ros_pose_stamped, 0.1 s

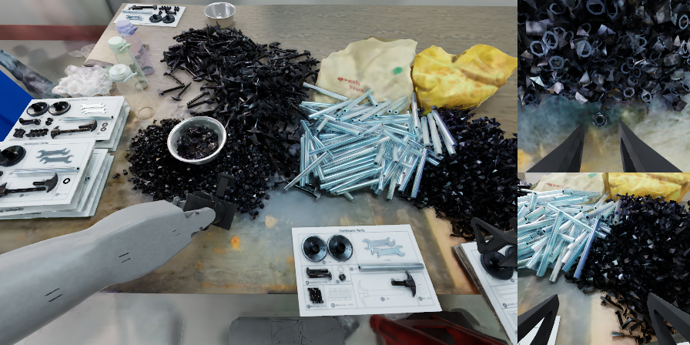R 443 -447 157, 92 -1 -39, -2 -100 -1, 89. L 511 223 39, 29 -10 -95, -32 -95 0, 34. Camera 324 124 640, 47 -1 -88, -1 -100 1
right_pose: {position: {x: 0.4435, y: -0.4468, z: 0.1573}, orientation: {x: 0.835, y: -0.011, z: 0.550, w: 0.001}}
right_gripper: {position: 0.0890}
left_pose: {position: {x: 0.5111, y: 0.2234, z: 0.0390}, orientation: {x: 0.975, y: -0.160, z: 0.151, w: 0.024}}
left_gripper: {position: 0.0341}

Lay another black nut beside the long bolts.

right_pose: {position: {x: 0.4435, y: -0.4469, z: 0.1573}, orientation: {x: 0.835, y: -0.011, z: 0.550, w: 0.001}}
left_pose: {position: {x: 0.5118, y: 0.2237, z: 0.0355}, orientation: {x: 0.975, y: -0.165, z: 0.150, w: 0.026}}
left_gripper: {position: 0.0349}
